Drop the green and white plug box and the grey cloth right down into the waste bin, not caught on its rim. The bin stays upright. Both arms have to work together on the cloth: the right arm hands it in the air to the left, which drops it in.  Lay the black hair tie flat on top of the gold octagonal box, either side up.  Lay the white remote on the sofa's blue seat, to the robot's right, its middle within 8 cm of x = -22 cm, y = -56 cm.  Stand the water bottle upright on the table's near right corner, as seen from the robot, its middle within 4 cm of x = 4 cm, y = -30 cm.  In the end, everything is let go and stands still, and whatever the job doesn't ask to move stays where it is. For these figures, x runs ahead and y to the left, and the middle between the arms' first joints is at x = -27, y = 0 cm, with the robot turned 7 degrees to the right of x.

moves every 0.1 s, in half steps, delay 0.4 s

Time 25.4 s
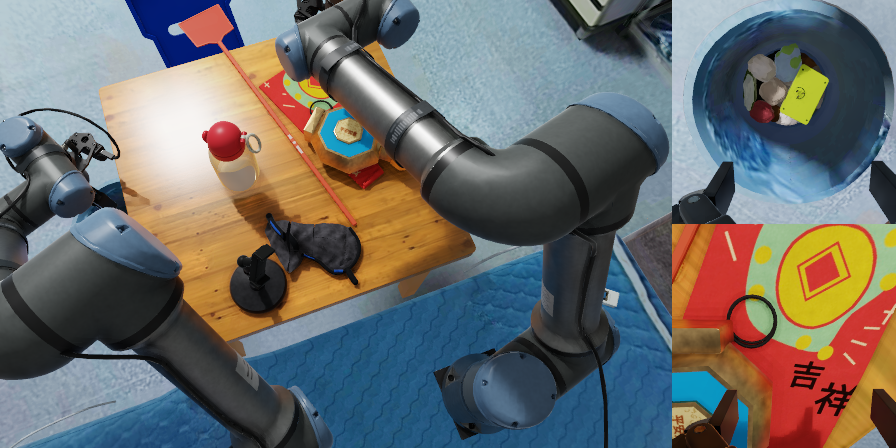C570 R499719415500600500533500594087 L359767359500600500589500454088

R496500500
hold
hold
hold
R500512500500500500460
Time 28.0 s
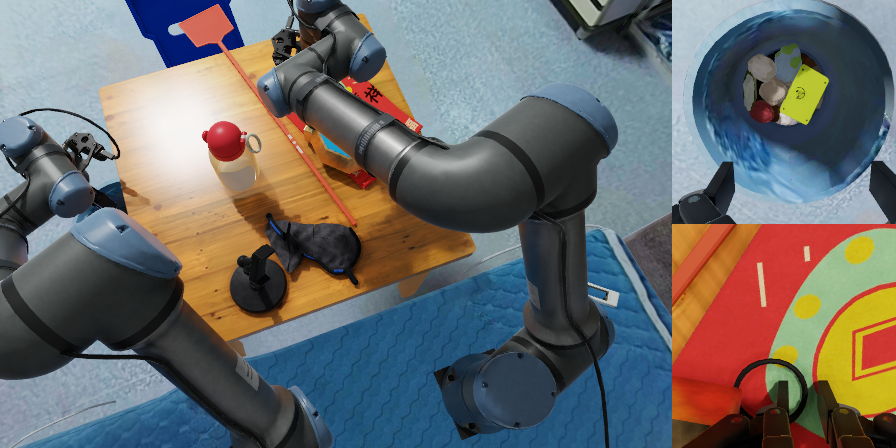C570 R491740413500600500522500598021 L359767359500600500589500454088

R500500500500500500478
R500500500500500500478
R500500500500500500479
R500500500500500500488
R500500500500500500489
R500500500500500500489
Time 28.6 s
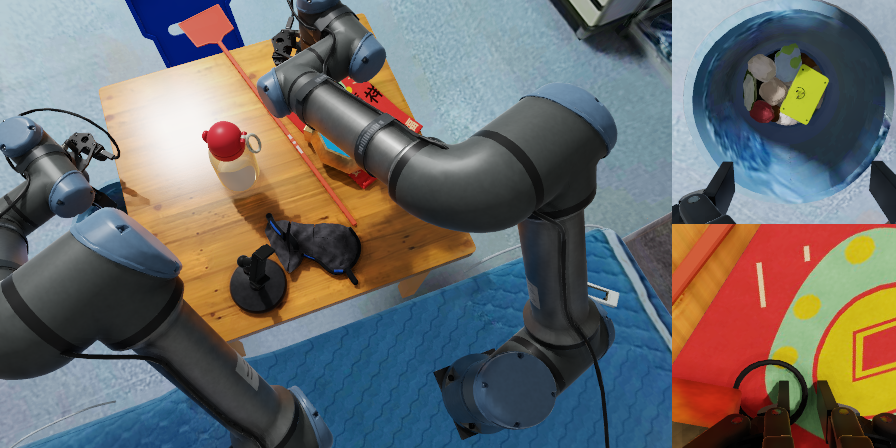C570 R491740413500600500522500597016 L359767359500600500589500454088

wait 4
R504498511
R507496523
R512494532
R512494532
R508496521
R504488511
R502476501
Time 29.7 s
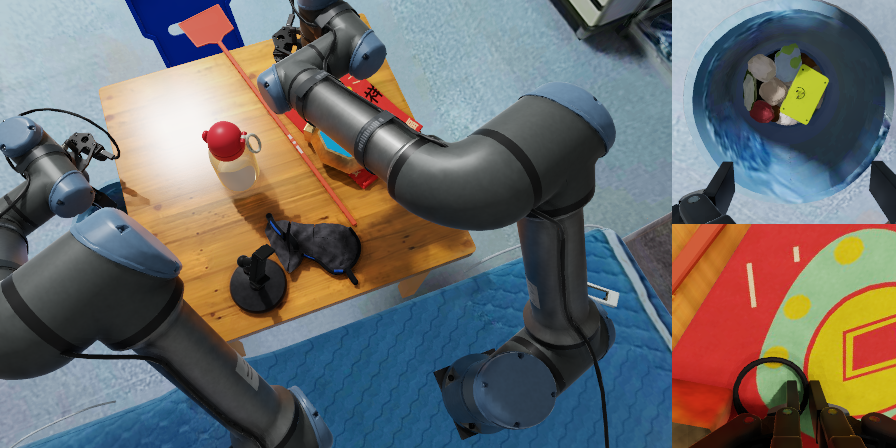C570 R492740417500600500522500597010 L359767359500600500589500454088

R502466501
R502460501
R502462501
R502464501
R501464503
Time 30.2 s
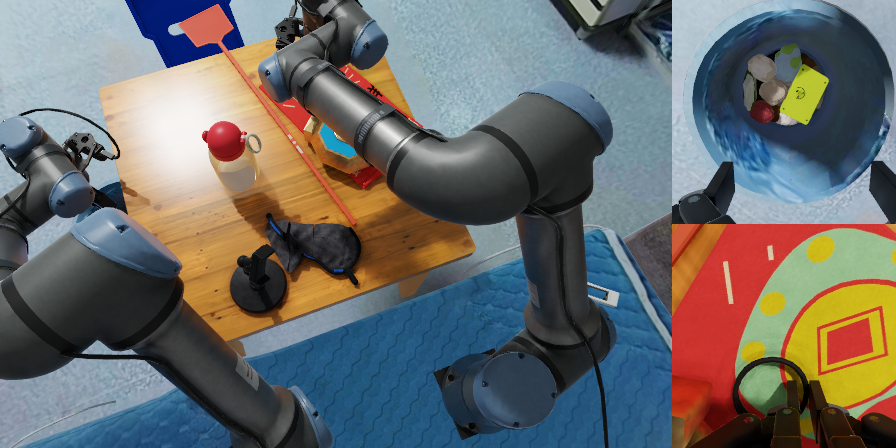C570 R492738419500600500522500597010 L359767359500600500589500454088

R501462503
R502460501
R502462501
R502462501
R502464501
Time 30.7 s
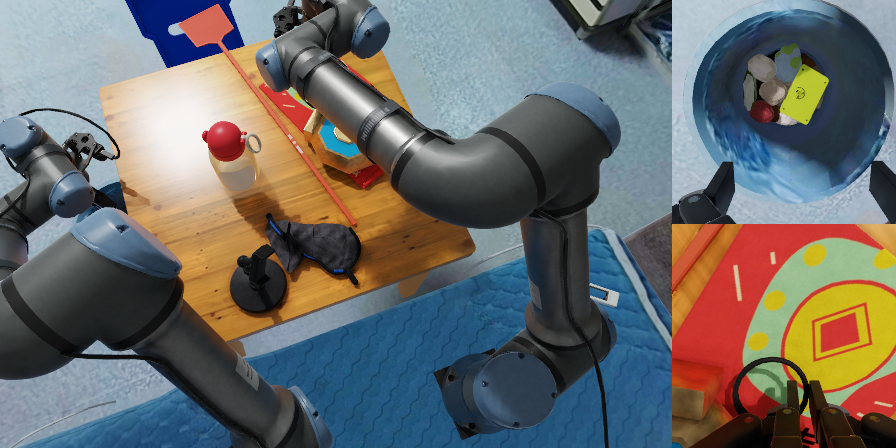C570 R492730419500600500522500597010 L359767359500600500589500454088

R502476501
R502488501
R502494501
R502496501
R502496501
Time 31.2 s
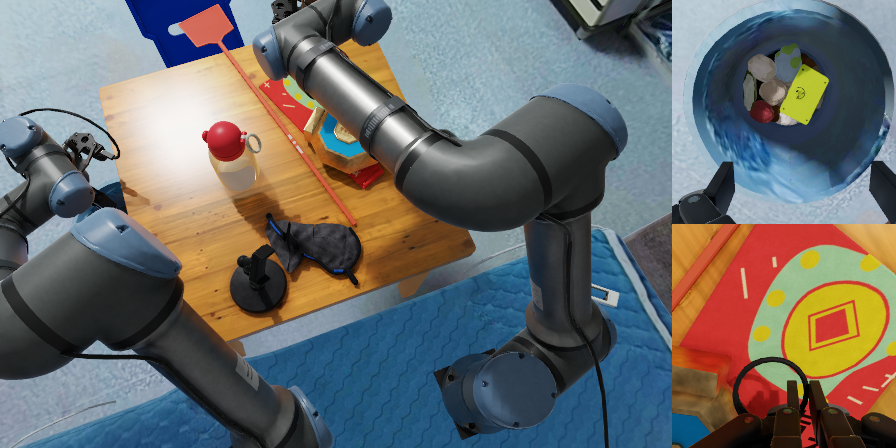C570 R493723419500600500522500597010 L359767359500600500589500454088

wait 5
R506496487
R524490456
R547486414
R566488381
R574494369
R572500379
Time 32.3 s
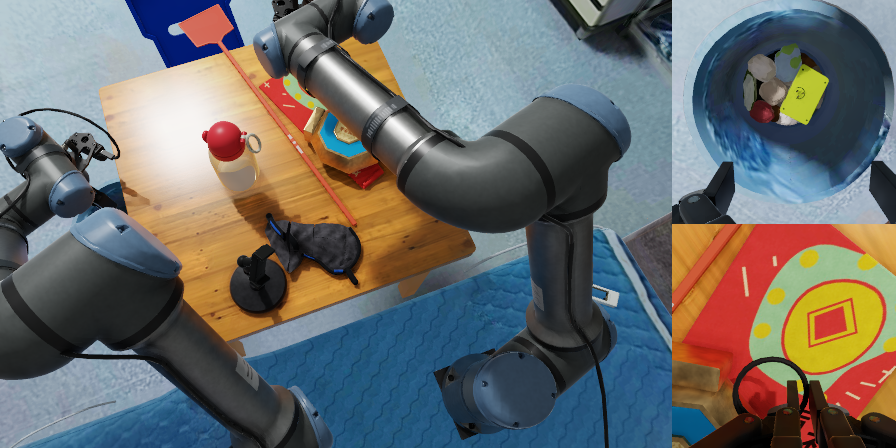C570 R494722418500600500522500597010 L359767359500600500589500454088

R551502415
R524504460
R505502489
R499504497
hold
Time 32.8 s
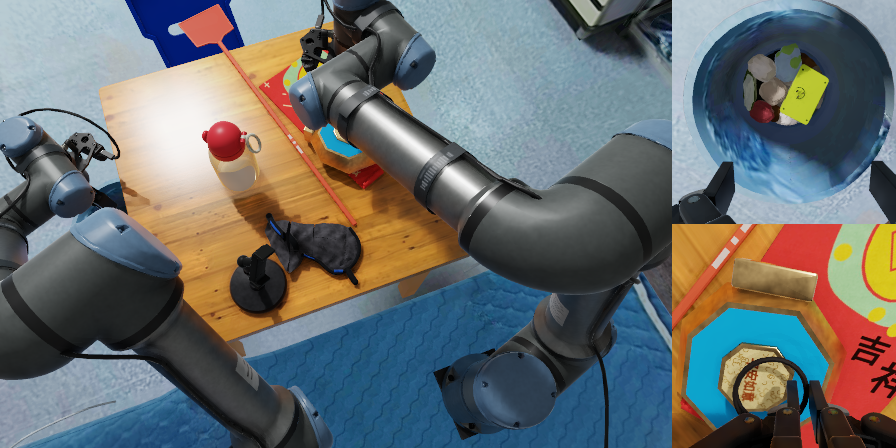C570 R509720391500600500522500597010 L359767359500600500589500454088

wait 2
R497512497
R494520495
R494522495
R497522497
R500522500
R500516500
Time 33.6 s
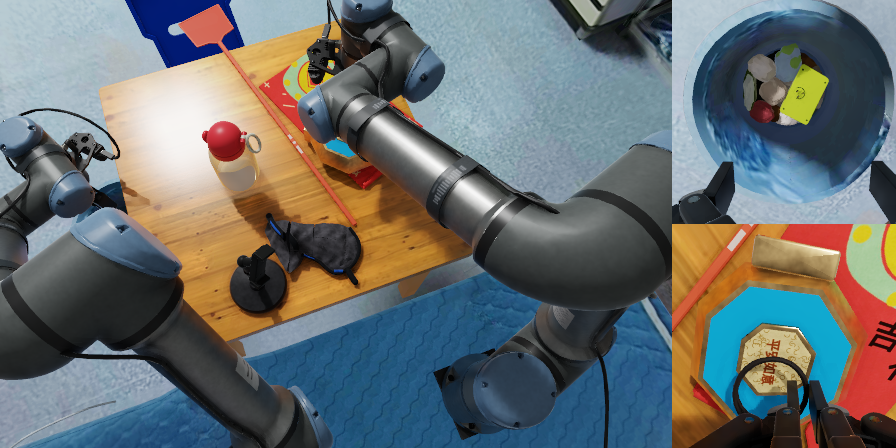C570 R510721390500600500522500597010 L359767359500600500589500454088

R500512500
R500508500
R500508500500500500514
R500506500500500500510
R501504498500500500510
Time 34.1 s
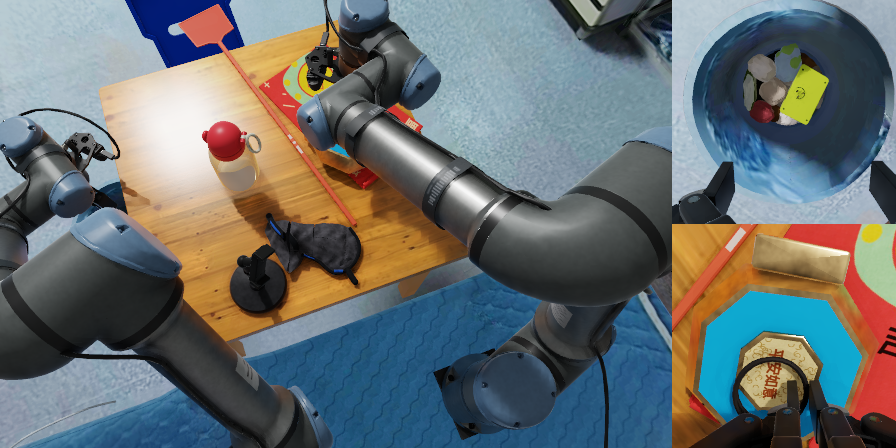C570 R509725389500600500522500597010 L359767359500600500589500454088

hold
hold
hold
hold
hold
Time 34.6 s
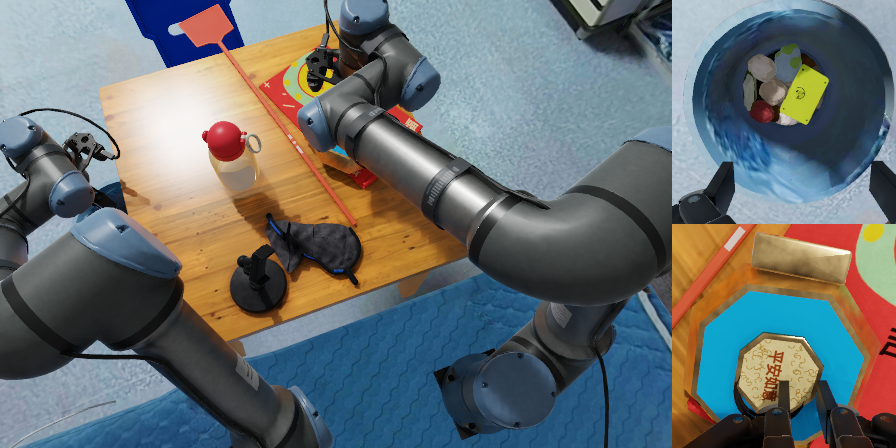C570 R509726389500600500522500597020 L359767359500600500589500454088

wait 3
R500488500
R500476500
R499466502500500500540
R499464502500500500540
R499466502500500500540
R500476500500500500540
R500490500500500500539
R500498500500500500526
R500500500500500500513
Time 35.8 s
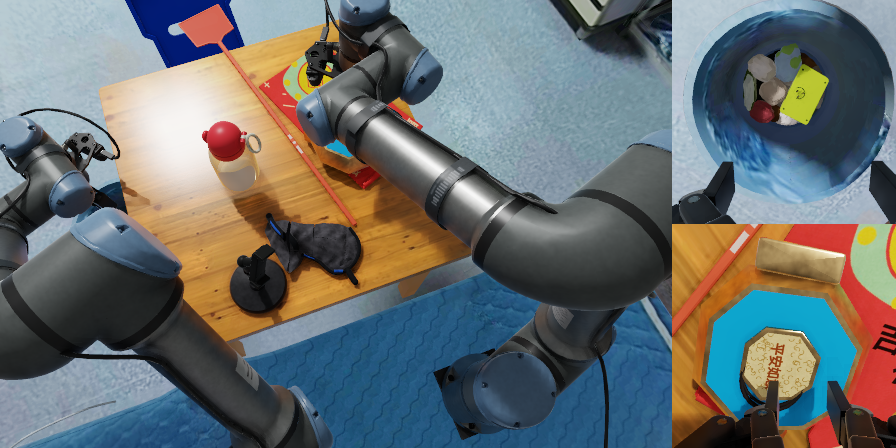C570 R509720389500600500522500597041 L359767359500600500589500454088

hold
R500500500
R455470493500498500500
R359402463500492500500
R277340425500486500500
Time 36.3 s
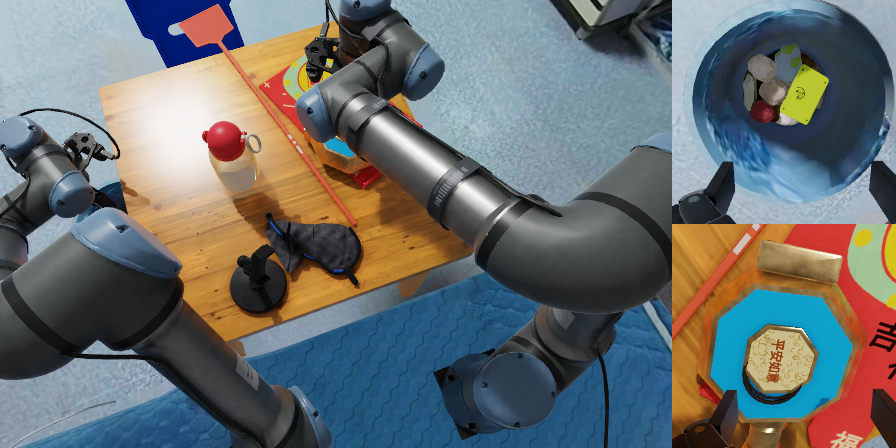C570 R509718389500600500522500597087 L359767359500600500589500454088

R334382435500488500500
R393422446500492500500
R462474477
R468476483
R502504501
hold
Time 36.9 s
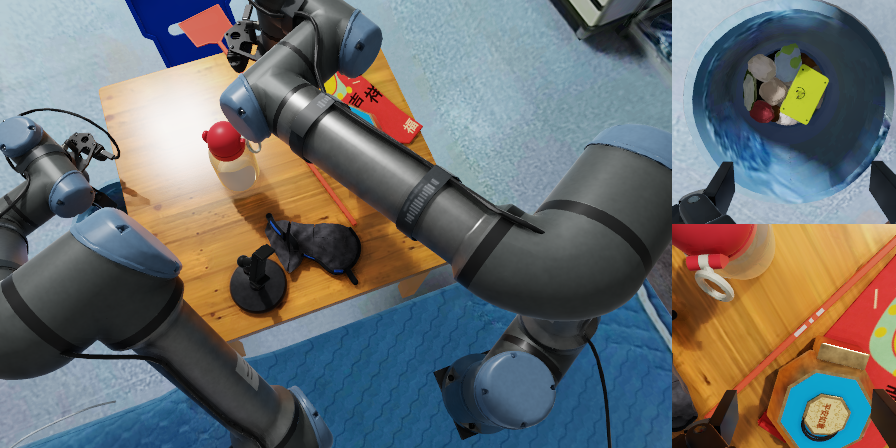C570 R479697379500600500516500599087 L359767359500600500589500454088

hold
hold
hold
R461498494500504500500
R378496474500510500500
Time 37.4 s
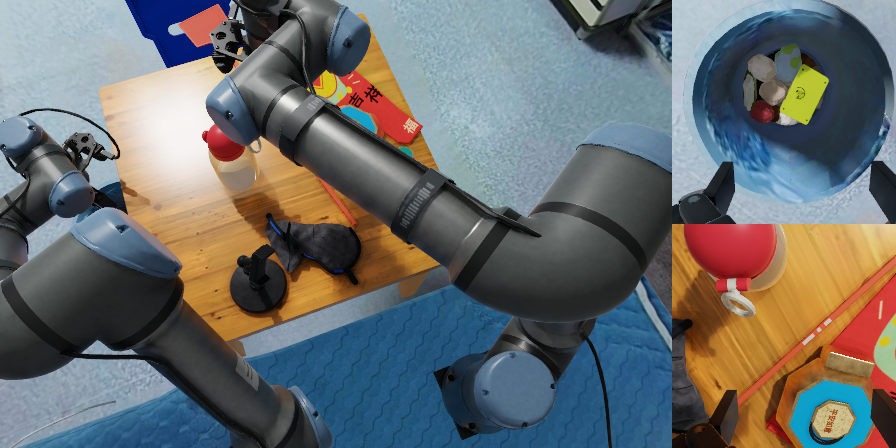C570 R475694377500600500515500599087 L359767359500600500589500454088

R304494450500516500500
R314498445500514500500
R401500467500508500500
R472500490
hold
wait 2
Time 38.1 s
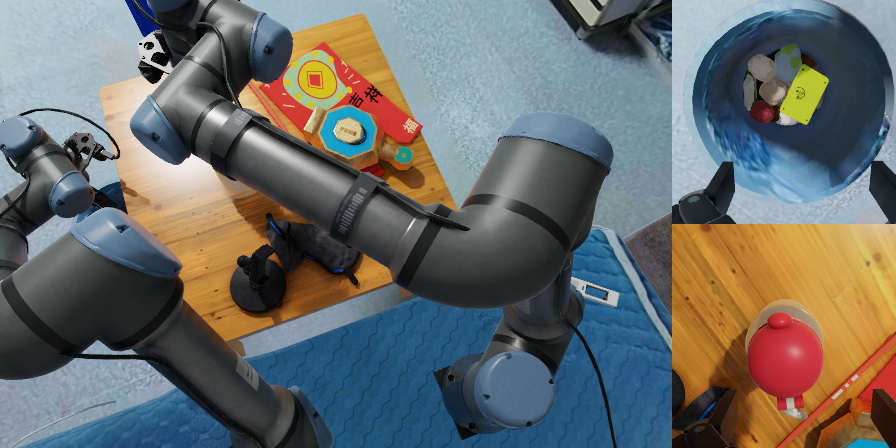C570 R447693369500600500523500597087 L359767359500600500589500454088

R501510498
R502522496
R502532495
R502530495
R502528495
R502528496
R499528497
R498532499
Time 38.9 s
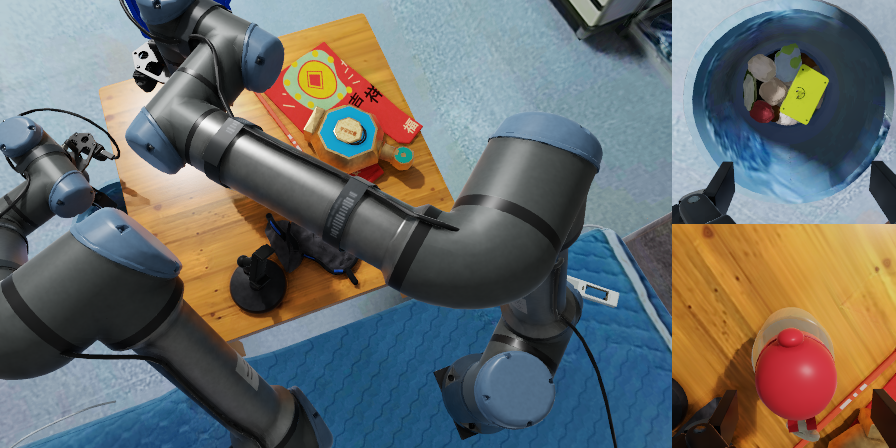C570 R445697368500600500523500597087 L359767359500600500589500454088

R498534499
R499536497
R501534498
R501530498
R500520500
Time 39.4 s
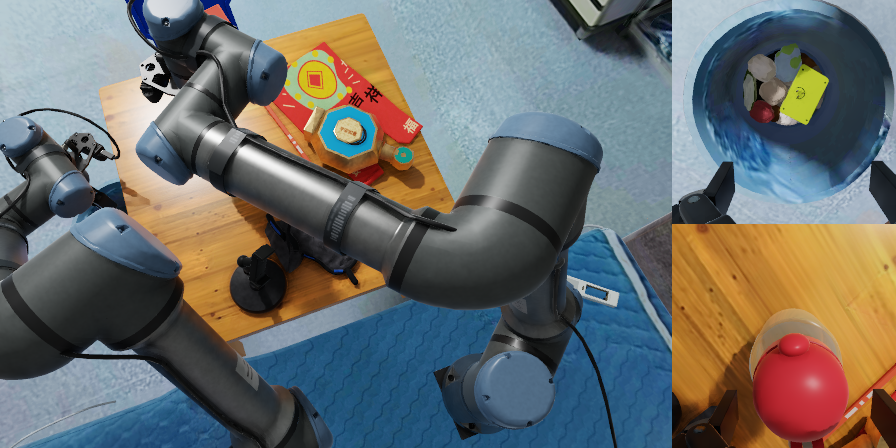C570 R446704368500600500523500597087 L359767359500600500589500454088

R498514499
R498508499
R500508500
R500504500500500500460
R500504500500500500460
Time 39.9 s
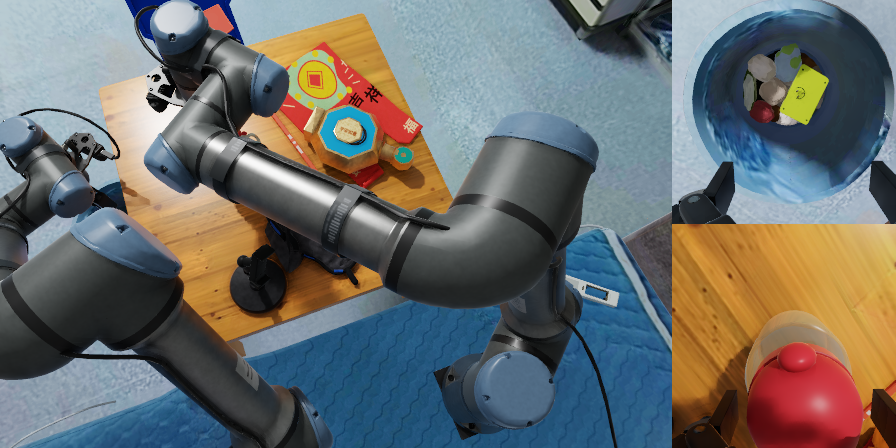C570 R446710368500600500523500597087 L359767359500600500589500454088

R501502498500500500460
R501502498500500500460
R501502498498500499460
R501502498498500499460
hold
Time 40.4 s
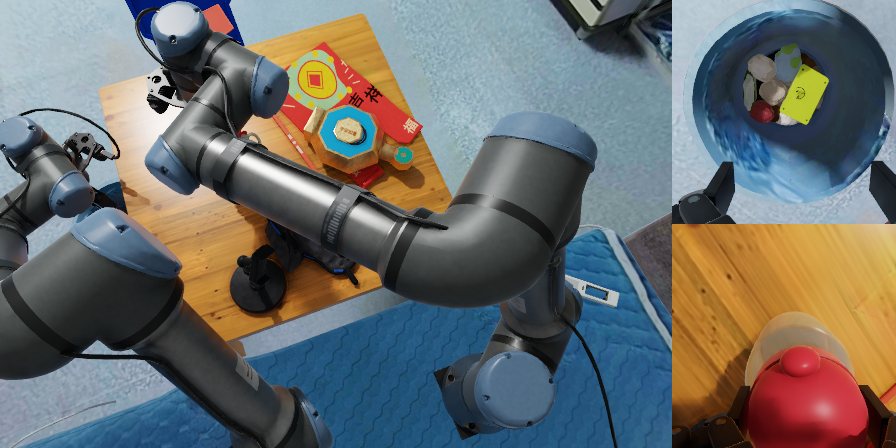C570 R445711368500600500523500597071 L359767359500600500589500454088

hold
hold
hold
R500490500
R500478500
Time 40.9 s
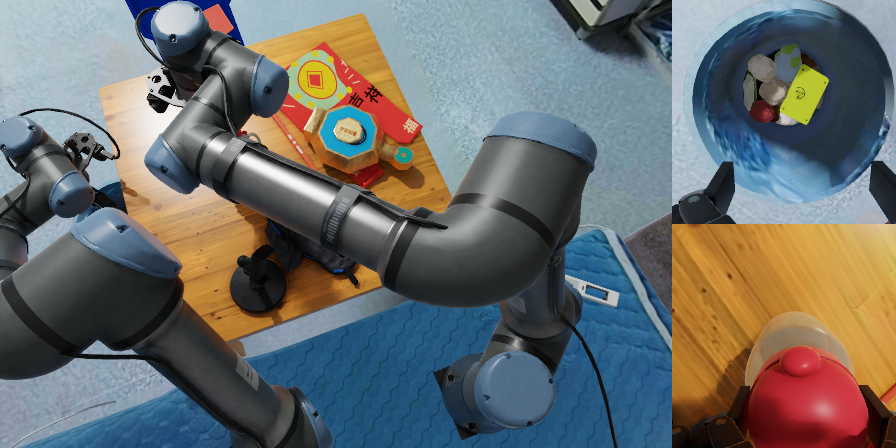C570 R446711368500600500523500597071 L359767359500600500589500454088

R500466500
R500462500
R499470502
R497472501
R497470501
R500462500
R500460500
R500470500
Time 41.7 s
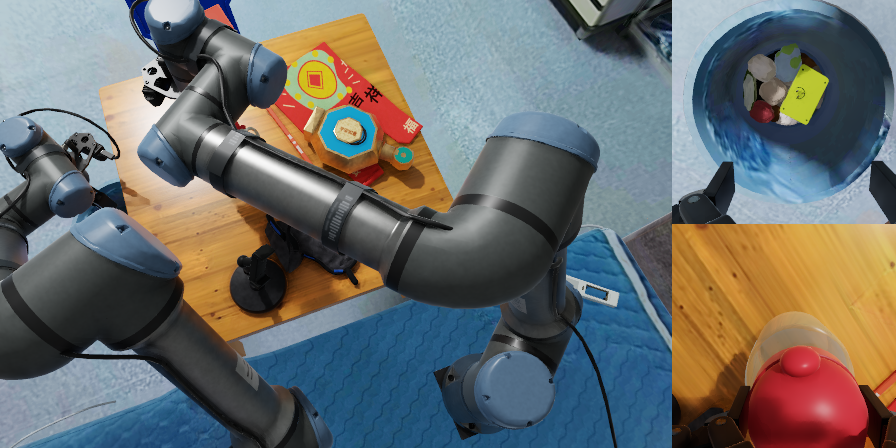C570 R446705368500600499523501597071 L359767359500600500589500454088

R497482501
R497492501
R497494501
hold
hold
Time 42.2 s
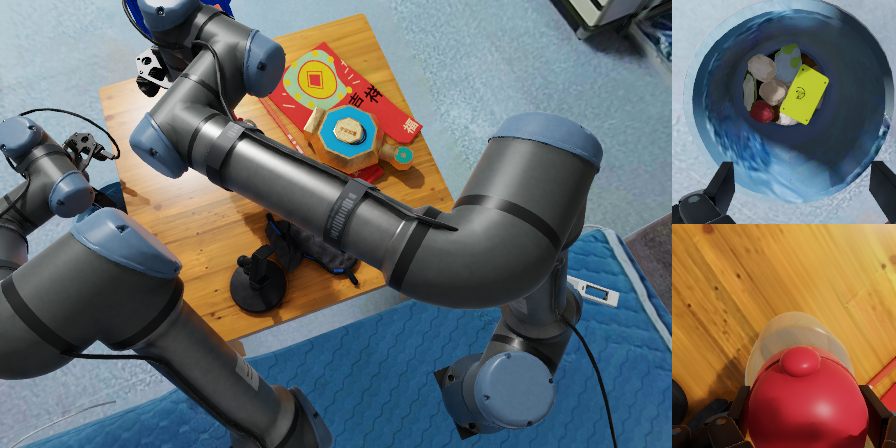C570 R446699368500600499523501597071 L359767359500600500589500454088

hold
R513492499
R554478498502504501490
R613462491500510500490
R669450484500516500490
R712448467500518500490
R740458449500520500490
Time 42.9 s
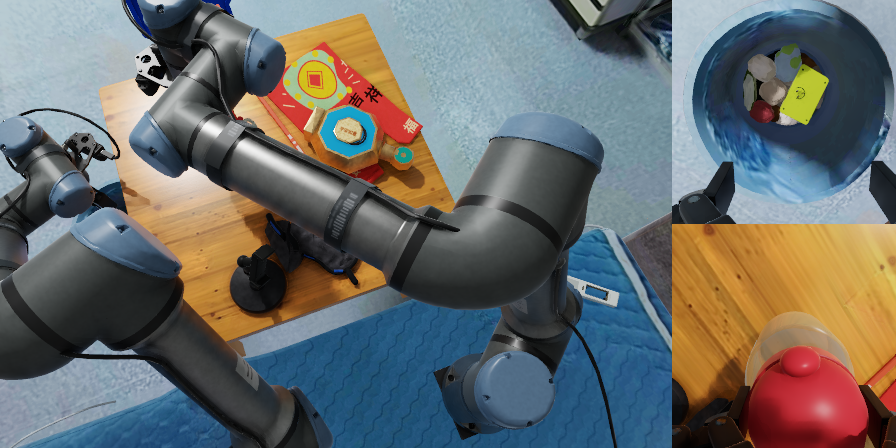C570 R448697367500600500523500597071 L359767359500600500589500454088

R755474430500522500490
R751494415500524500490
R734512403500522500490
R706530401500520500490
R670538409500516500490
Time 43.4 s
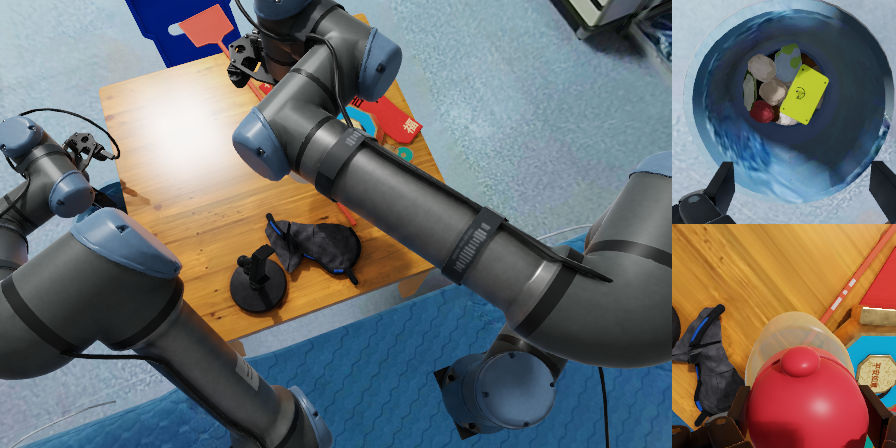C570 R495688359500600500537500593071 L359767359500600500589500454088

R627538425500514500490
R578526452501508498490
R534514478
R509504495
hold
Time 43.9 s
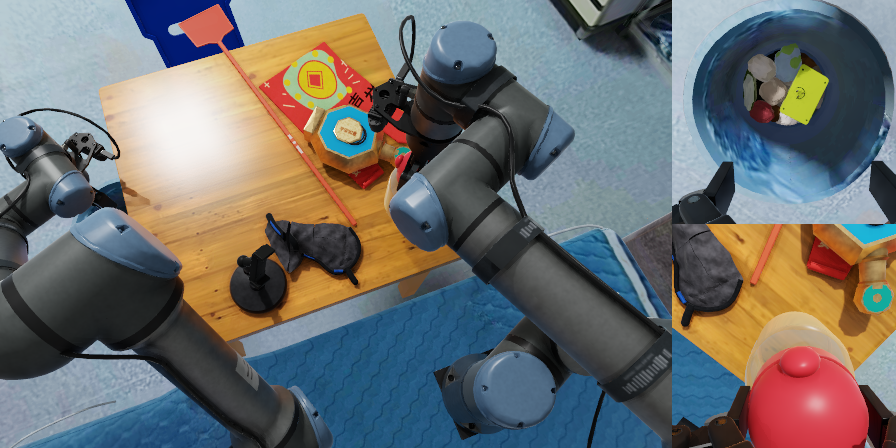C570 R536692340500600500550500587071 L359767359500600500589500454088

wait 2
R500514500
R500526500
R500534500
R500534500
R500532500
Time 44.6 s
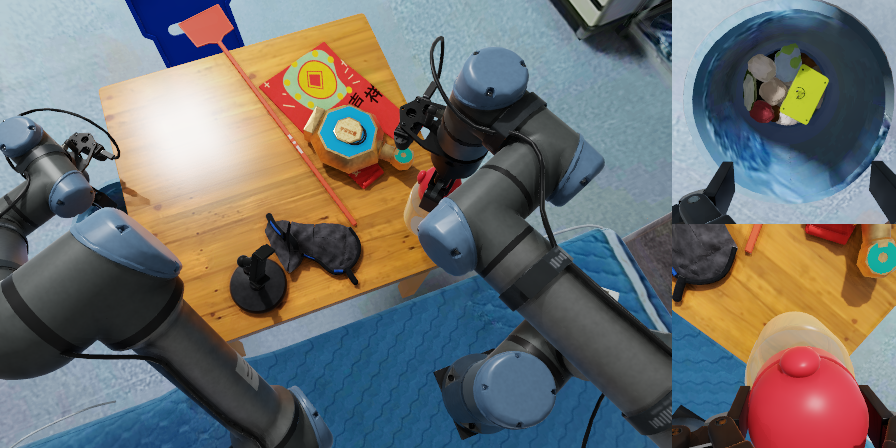C570 R543695336500600500552500586071 L359767359500600500589500454088

R500532500
R500532500
R503534499
R503536499
R500532500
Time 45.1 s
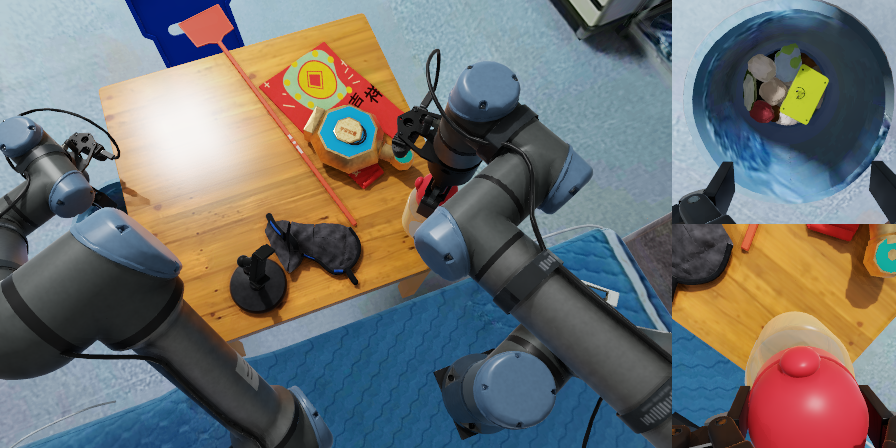C570 R543702336500600500552500586071 L359767359500600500589500454088

R500522500
R500514500
R501506498500500500516
R500504500500500500516
R500502500500500500516
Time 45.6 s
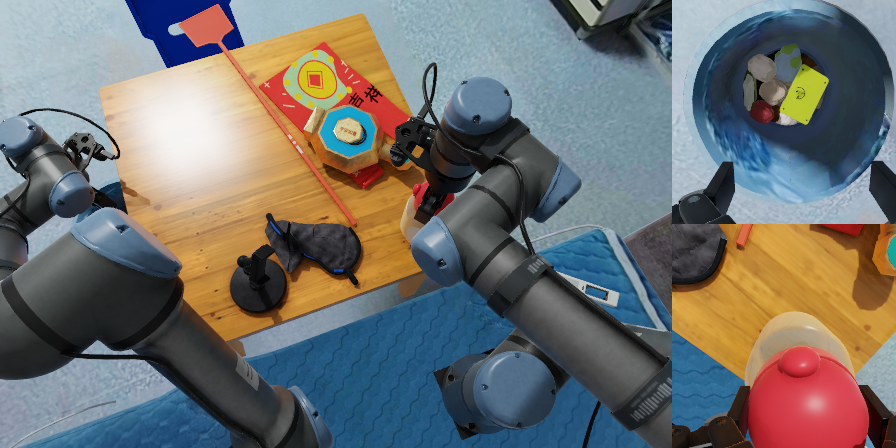C570 R543709336500600500552500586071 L359767359500600500589500454088

R500502500500500500511
hold
hold
hold
hold
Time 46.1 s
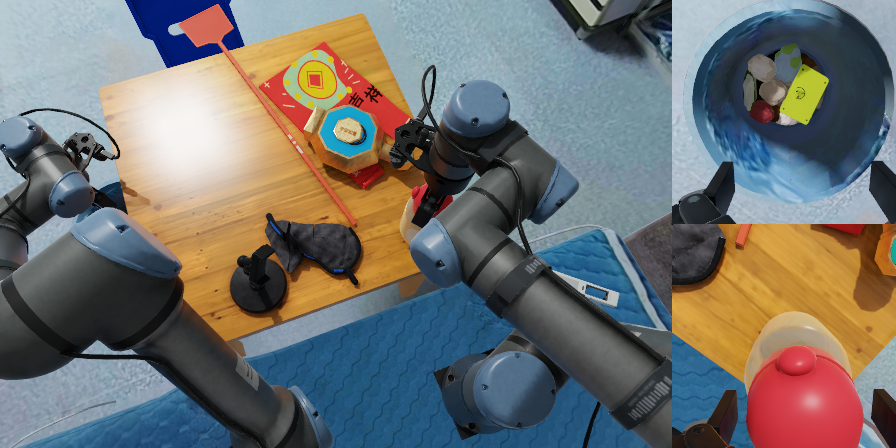C570 R543710336500600500552500586087 L359767359500600500589500454088

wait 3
R500488500
R500476500
R500464500
R500464500
R500464500
R500466500
R500466500
R500466500
R499476502
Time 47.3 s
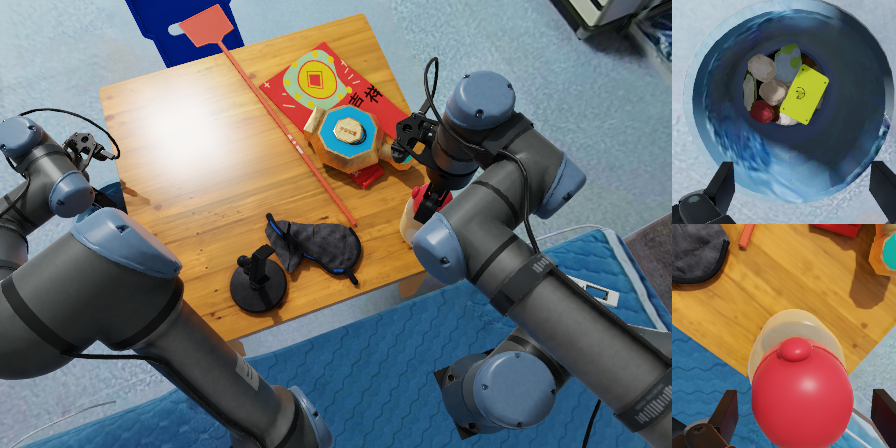C570 R543704336500600500552500586087 L359767359500600500589500454088

R499476502
R500474500
R500466500
R500466500
R500466500
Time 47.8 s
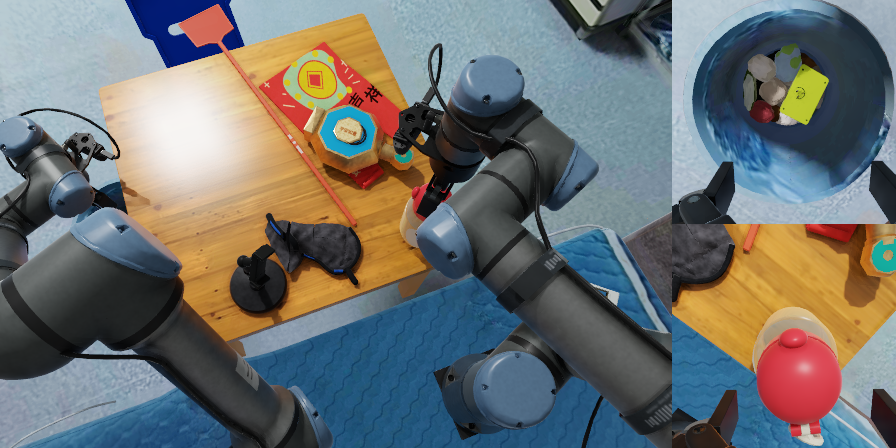C570 R543698336500600500552500586087 L359767359500600500589500454088

R500464500
R500476500
R499488502
hold
hold
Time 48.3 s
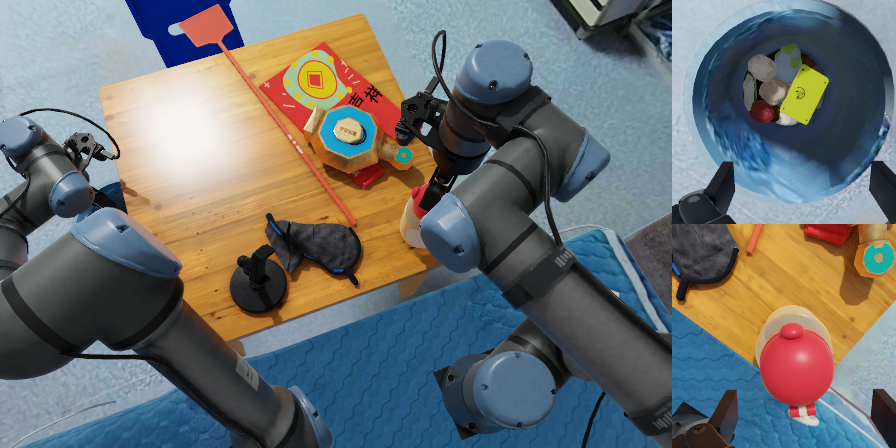C570 R543691336500600500552500586087 L359767359500600500589500454088

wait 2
R473512506500496500500
R407548518500484500500
R320596520500468500500
R257638501498456499500
R243656466498452499500
R280646439498456499500
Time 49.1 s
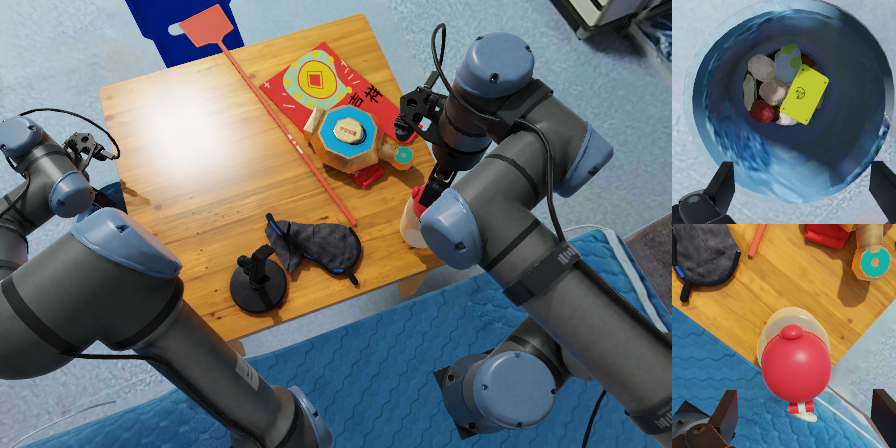C570 R538691337500600501549499587087 L359767359500600500589500454088

R352606443500470500500
R434552466500486500500
R484514491
hold
hold
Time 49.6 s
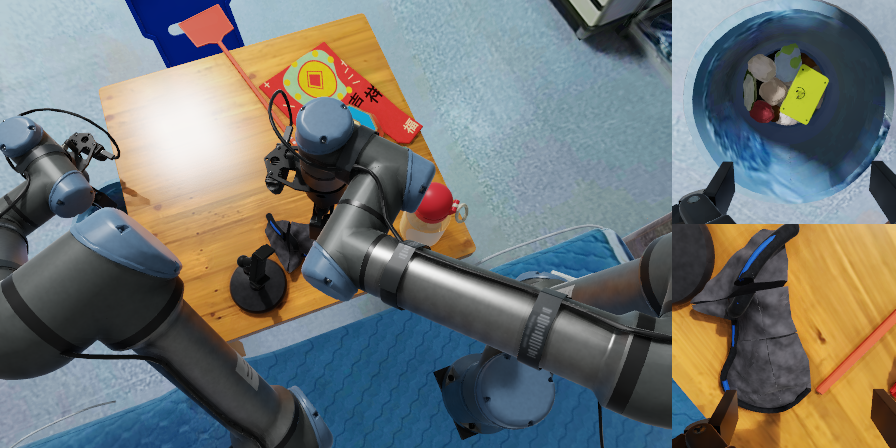C570 R491719333500600500521500598087 L359767359500600500589500454088

hold
R496510494
R491520490
R489530484500498500500
R489530484
R492524488
R496526494
R501528498
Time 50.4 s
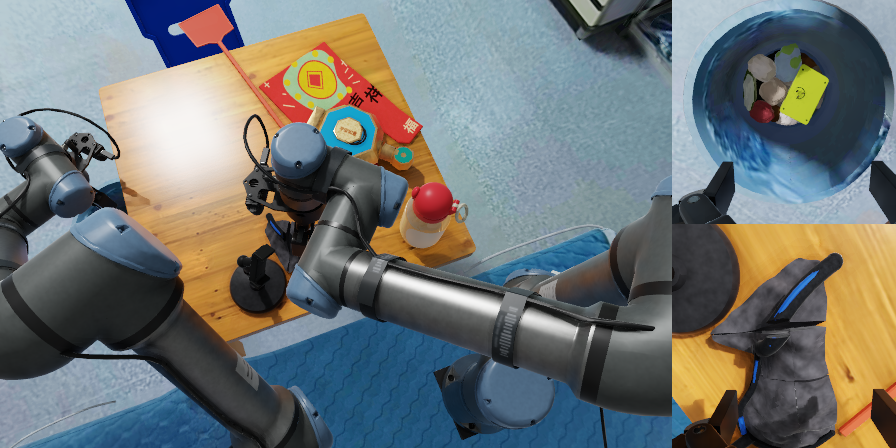C570 R485725329500600500517500599087 L359767359500600500589500454088

R501536498
R501534498
R501528498
R501528498
R501530498
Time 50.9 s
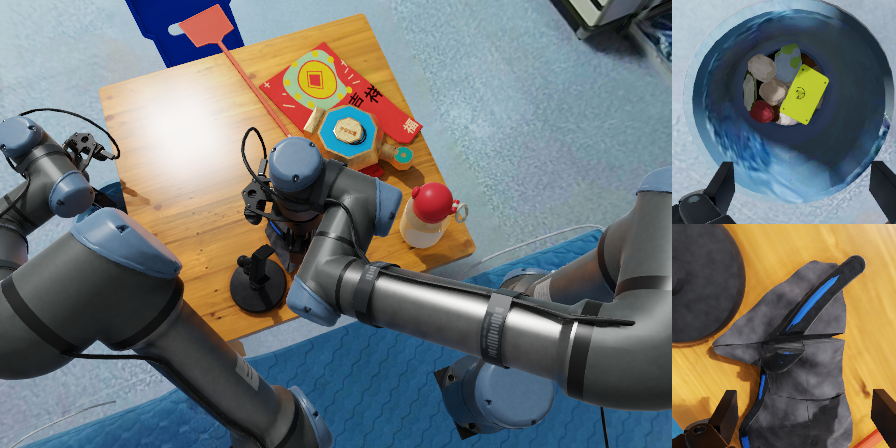C570 R484731327500600500516500599087 L359767359500600500589500454088

R501534498
R501532498
R500528500
R500518500
R500512500
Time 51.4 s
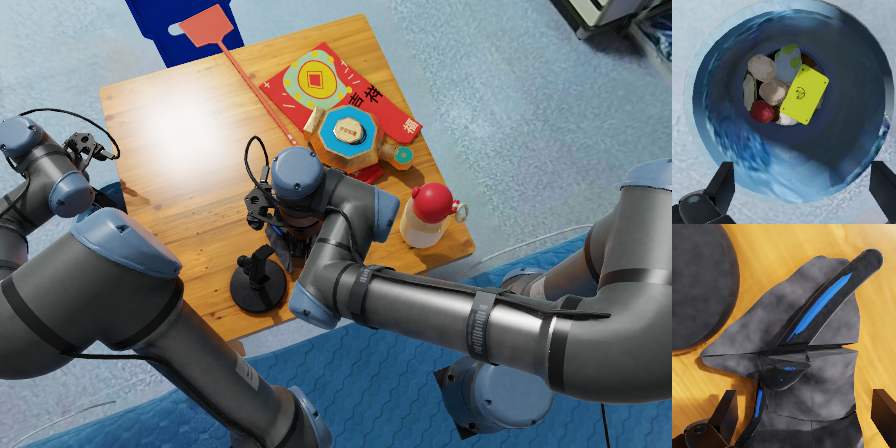C570 R484738327500600500516500599087 L359767359500600500589500454088

R503508499
R503508499
R503506499
R500504500500498500460
R501504498500498500460
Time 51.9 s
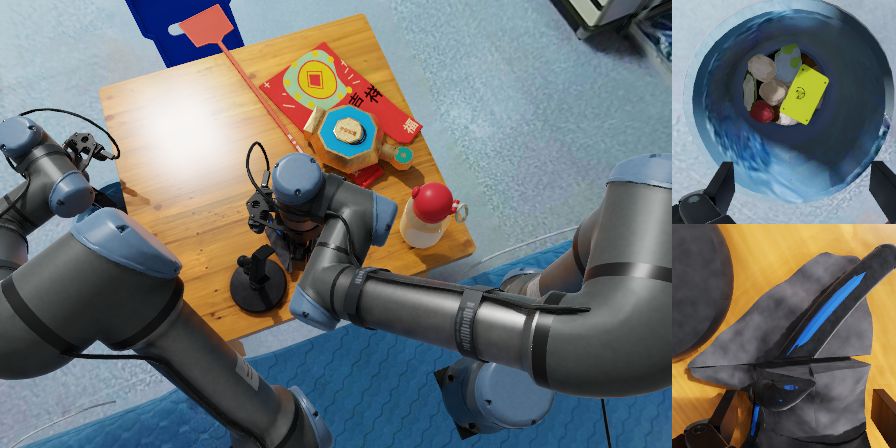C570 R484742327500600500516500599087 L359767359500600500589500454088

R500502500500500500460
R503502499500500500460
R503502499501500498460
R503502499501500498460
R503502499499500497460
